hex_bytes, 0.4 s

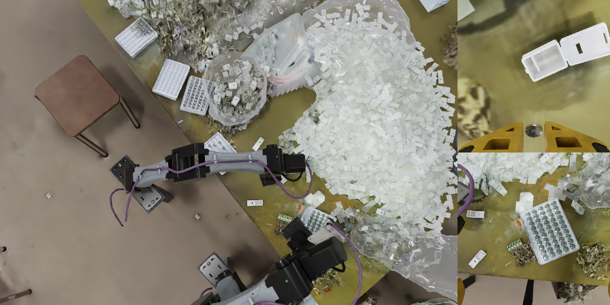R 224 1036 -33, 36 86 36, 69 1 -72, 93. L 134 1317 180, 3 100 1, 20 0 -98, 10. Camera 1357, 0 98 19, 100 0 0

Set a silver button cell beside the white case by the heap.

8008008008008008000007E882689281F7CF7F9F2E
